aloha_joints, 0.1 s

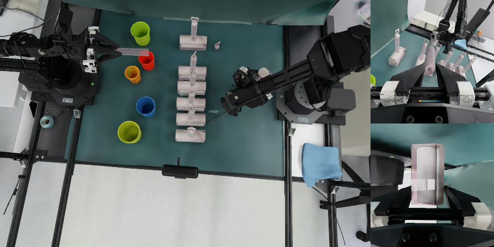R joints 16 12 35 -25 100 -19, 38 -278 110, 61 -62 -50, 71 70 0, 61. L joints 9 -71 73 -18 6 2, 30 222 256, 12 -98 -16, -95 -16 28, 19. Camera -315 -9 901, 20 1 -98, 8 -100 1
[0.159, -1.233, 1.279, -0.309, 0.111, 0.029, 0.30, 0.284, 0.203, 0.609, -0.442, 1.741, -0.339, 0.92]

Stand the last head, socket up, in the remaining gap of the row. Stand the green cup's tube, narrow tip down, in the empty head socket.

[0.071, -1.226, 1.321, -0.249, -0.010, 0.101, 0.00, 0.284, 0.203, 0.609, -0.442, 1.741, -0.338, 0.31]
